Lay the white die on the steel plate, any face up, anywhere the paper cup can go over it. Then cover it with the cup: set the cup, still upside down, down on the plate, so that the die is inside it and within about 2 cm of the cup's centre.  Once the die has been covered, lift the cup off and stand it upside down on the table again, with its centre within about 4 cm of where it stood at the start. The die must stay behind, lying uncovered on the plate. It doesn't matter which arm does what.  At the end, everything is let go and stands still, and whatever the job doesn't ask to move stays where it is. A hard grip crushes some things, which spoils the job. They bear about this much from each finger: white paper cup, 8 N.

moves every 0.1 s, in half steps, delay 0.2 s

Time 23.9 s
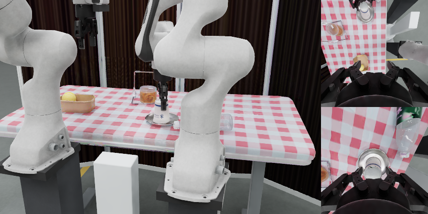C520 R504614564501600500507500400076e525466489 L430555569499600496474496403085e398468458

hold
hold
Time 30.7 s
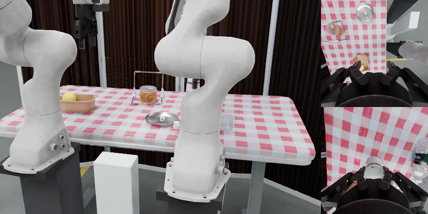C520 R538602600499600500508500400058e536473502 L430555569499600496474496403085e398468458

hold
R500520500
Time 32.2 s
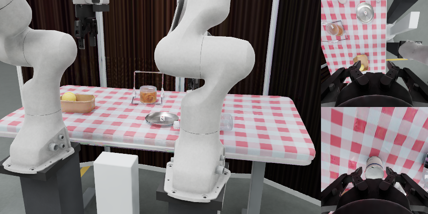C520 R538616600499600500509500400078e538479510 L430555569499600496474496403085e398468458

hold
hold
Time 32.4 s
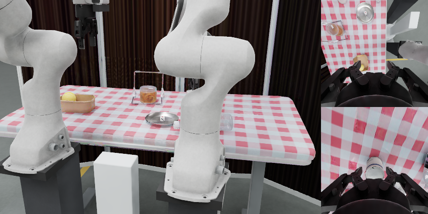C520 R538616600500600500508500400078e537479510 L430555569499600496474496403085e398468458

hold
hold
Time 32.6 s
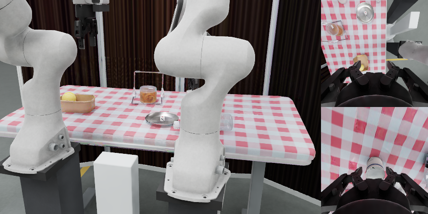C520 R538616600500600500508500400078e537479510 L430555569499600496474496403085e398468458

hold
R500474498500500500507
R499448496500500500507
R498410492500500500505
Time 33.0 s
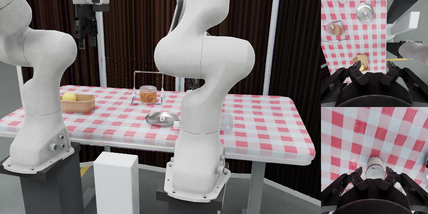C520 R538616601500600500508500400079e537479510 L430555569499600496474496403085e398468458

R497376484
R496374478
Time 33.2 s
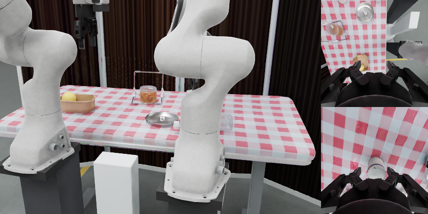C520 R539613602501600502508502400085e537478509 L430555569499600496474496403085e398468458

R491384473495500503500
R488422472493500506500
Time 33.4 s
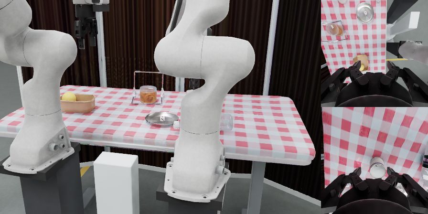C520 R539607603502600503508502400085e536476506 L430555569499600496474496403085e398468458

R488458472493498506500
R488482472493498506500
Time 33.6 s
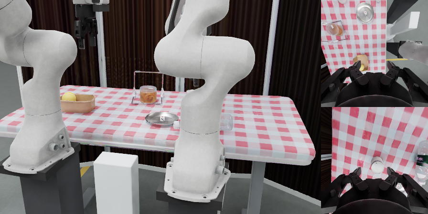C520 R539597603503600503508503400085e535472501 L430555569499600496474496403085e398468458

R489494474493498507500
R489496474493498507500
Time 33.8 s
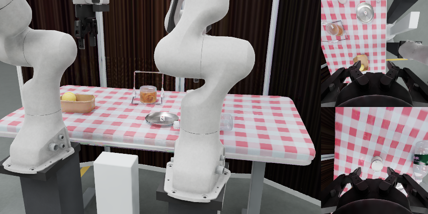C520 R539595603503600503508503400085e535472500 L430555569499600496474496403085e398468458

R489496474493498507500
R491494477495498505500
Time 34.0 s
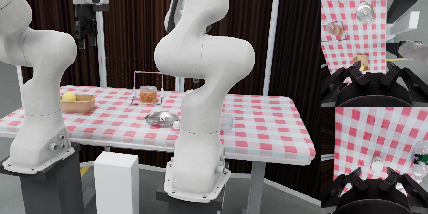C520 R539596602502600502507502400085e535471500 L430555569499600496474496403085e398468458

R496492482
R500492488
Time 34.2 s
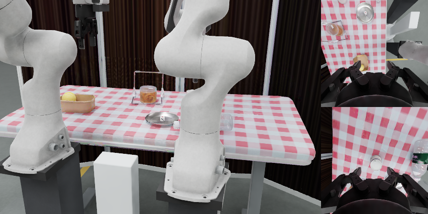C520 R538596601501600501508501400085e535471499 L430555569499600496474496403085e398468458

R502492491
R501496496
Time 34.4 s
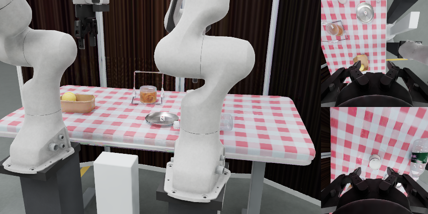C520 R538595600500600500508500400085e535471499 L430555569499600496474496403085e398468458

hold
hold
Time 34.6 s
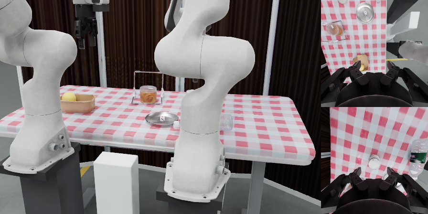C520 R538595599500600500508500400085e535471498 L430555569499600496474496403085e398468458

hold
hold
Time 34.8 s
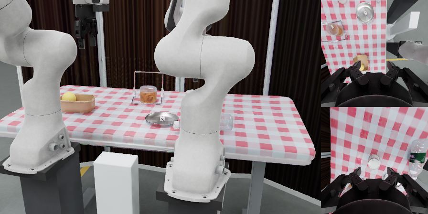C520 R538595599500600500508500400085e535470498 L430555569499600496474496403085e398468458

hold
hold
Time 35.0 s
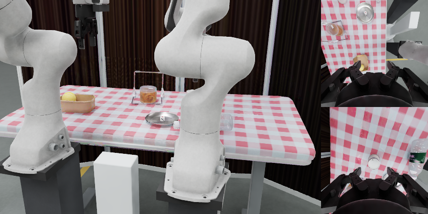C520 R538595599500600500508500400085e535470498 L430555569499600496474496403085e398468458

hold
hold
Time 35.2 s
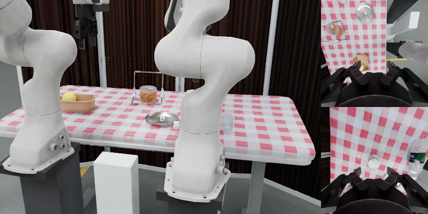C520 R538595599500600500508500400085e535470498 L430555569499600496474496403085e398468458

hold
hold
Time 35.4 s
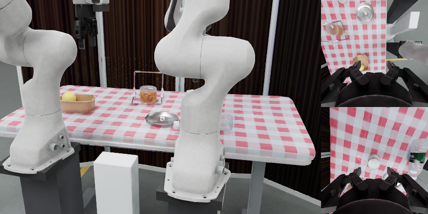C520 R538595599500600500508500400085e535470498 L430555569499600496474496403085e398468458

hold
hold
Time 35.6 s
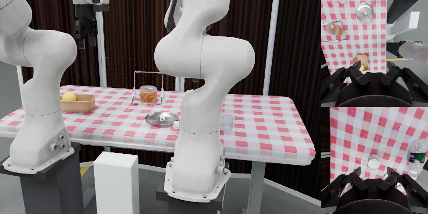C520 R538595599500600500508500400085e535470498 L430555569499600496474496403085e398468458

hold
hold
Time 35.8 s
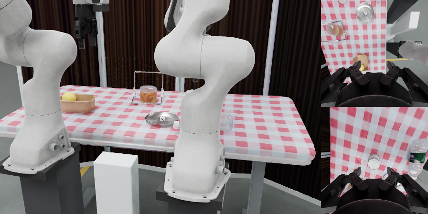C520 R538595599500600500508500400085e535470498 L430555569499600496474496403085e398468458

hold
hold
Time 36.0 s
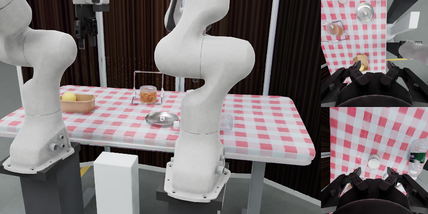C520 R538595599500600500508500400085e535470498 L430555569499600496474496403085e398468458

done
